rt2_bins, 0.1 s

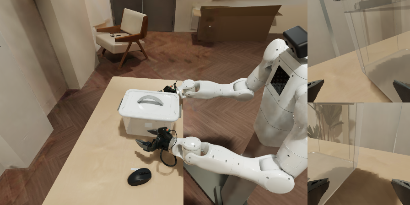R 600 -140 119, 84 49 -23, 50 -86 2, 82. L 580 119 125, 91 -34 -23, -38 -91 -17, 83. Camera 413 691 835, 16 -75 -64, -98 -20 0

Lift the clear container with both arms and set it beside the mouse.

0 126 137 127 128 128 131 0 124 137 126 129 128 130 0
